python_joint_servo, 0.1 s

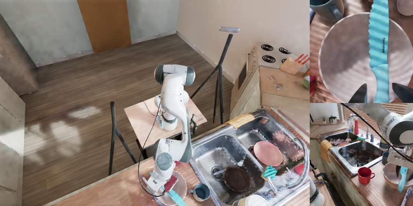R joints -13 1 -22 -125 -1 127 -13, 441 -315 108, -1 -1 -100, 40 -92 1, 48. Camera 650 -459 1124, -57 29 -77, 45 90 0
arm.servo_j([-0.233, 0.014, -0.382, -2.175, -0.014, 2.223, -0.230])
arm.gripper.move(0.048)

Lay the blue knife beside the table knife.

arm.servo_j([-0.237, 0.042, -0.383, -2.157, 0.015, 2.234, -0.256])
